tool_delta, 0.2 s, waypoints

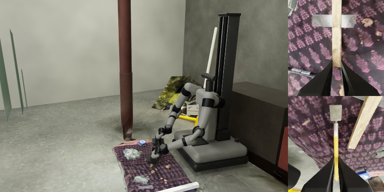R 122 1059 1907, 0 98 22, -100 0 -3, 8. L 60 1093 1701, -12 90 41, 98 18 -11, 18. Camera 1116, 0 29 96, 100 0 0

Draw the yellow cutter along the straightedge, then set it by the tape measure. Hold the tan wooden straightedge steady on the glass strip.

R518508502503499518492 L498502502499499499482
